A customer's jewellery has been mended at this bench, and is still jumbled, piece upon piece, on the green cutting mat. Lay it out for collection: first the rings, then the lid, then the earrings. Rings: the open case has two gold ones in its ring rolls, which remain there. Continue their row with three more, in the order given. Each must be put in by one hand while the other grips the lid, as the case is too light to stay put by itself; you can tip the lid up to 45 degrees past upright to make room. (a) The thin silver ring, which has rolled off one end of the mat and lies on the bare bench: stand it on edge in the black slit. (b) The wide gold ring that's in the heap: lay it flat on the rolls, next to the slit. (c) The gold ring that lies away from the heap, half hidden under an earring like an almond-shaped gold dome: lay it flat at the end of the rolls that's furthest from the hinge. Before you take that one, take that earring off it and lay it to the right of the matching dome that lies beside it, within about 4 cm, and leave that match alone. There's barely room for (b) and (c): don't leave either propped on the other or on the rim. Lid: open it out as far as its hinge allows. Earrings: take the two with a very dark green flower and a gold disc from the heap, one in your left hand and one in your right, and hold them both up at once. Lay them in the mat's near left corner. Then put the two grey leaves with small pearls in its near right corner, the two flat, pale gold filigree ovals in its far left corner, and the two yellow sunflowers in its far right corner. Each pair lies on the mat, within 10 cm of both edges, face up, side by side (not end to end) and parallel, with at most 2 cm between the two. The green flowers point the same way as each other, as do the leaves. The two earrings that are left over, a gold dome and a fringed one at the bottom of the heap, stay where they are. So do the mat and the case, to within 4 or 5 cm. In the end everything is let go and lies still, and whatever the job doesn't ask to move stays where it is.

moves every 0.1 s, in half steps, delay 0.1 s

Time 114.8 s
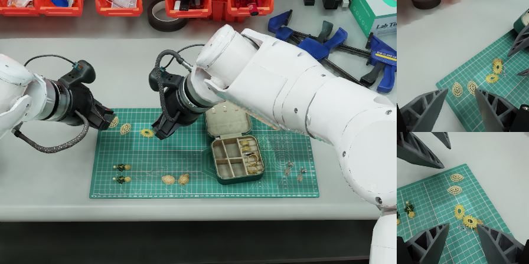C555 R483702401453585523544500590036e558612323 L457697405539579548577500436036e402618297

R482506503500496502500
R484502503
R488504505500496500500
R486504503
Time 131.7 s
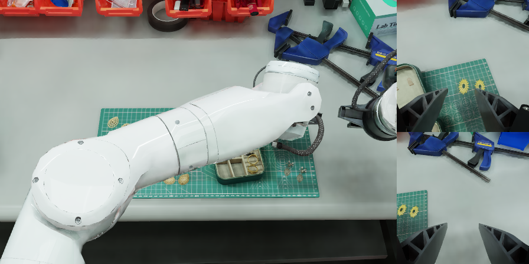C555 R583687389508586550599500483042e613612285 L543694402514583554596501474038e467626322

L498418470500508498505
L497448484
L500482496
hold
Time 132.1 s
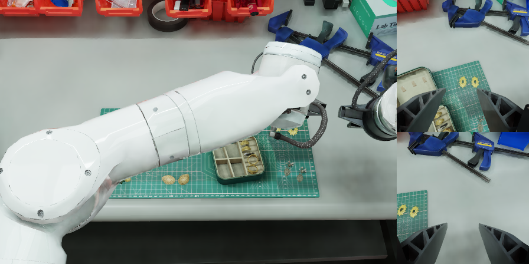C555 R583687389508586550599500483042e613612285 L543683399517583554595500470042e462622322

hold
hold
hold
hold
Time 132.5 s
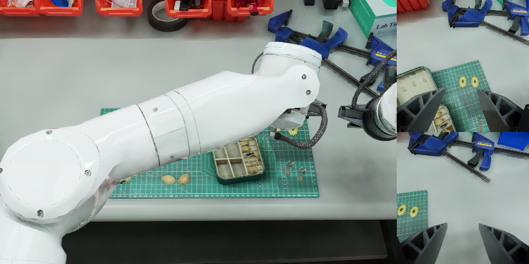C555 R583687389508586550599500483042e613612285 L543683399517583554595500470042e462622322

hold
hold
hold
hold
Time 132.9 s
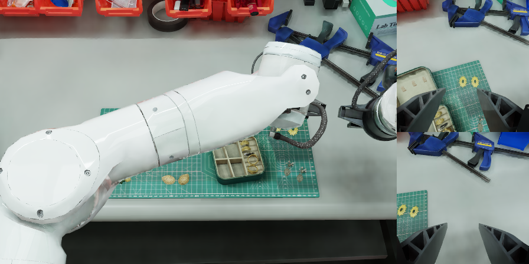C555 R583687389508586550599500483042e613612285 L543683399517583554595500470042e462622322

hold
hold
hold
hold
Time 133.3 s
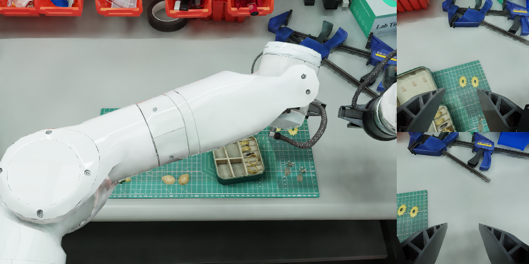C555 R583687389508586550599500483042e613612285 L543683399517583553595500470042e462622322

done
